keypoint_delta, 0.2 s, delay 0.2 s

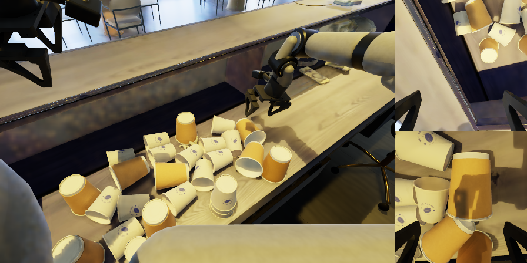R 207 427 505, -23 97 6, 94 21 26, 88. L -256 158 321, -10 98 19, 19 21 -96, 89. Base. Camera 574, 0 71 70, 100 0 0

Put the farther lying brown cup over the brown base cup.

R500500500496499499504501501 L500500500500500500500500500 B514486508
